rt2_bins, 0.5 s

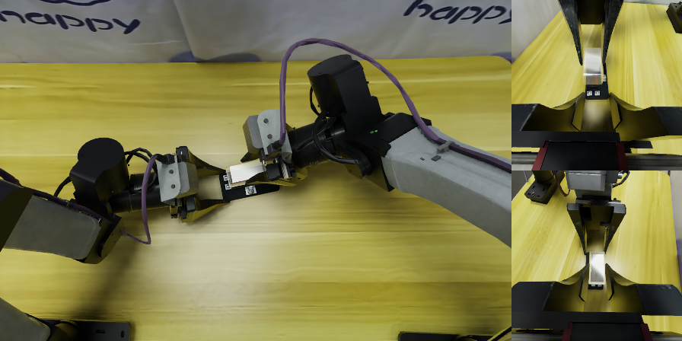R 276 31 68, -22 90 -37, 97 25 3, 32. L 258 81 18, 20 -95 -24, -98 -21 0, 50. Camera 143 11 629, 23 2 -97, 3 -100 -1

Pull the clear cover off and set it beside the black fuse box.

0 128 128 128 127 129 128 199 128 128 128 128 128 128 153
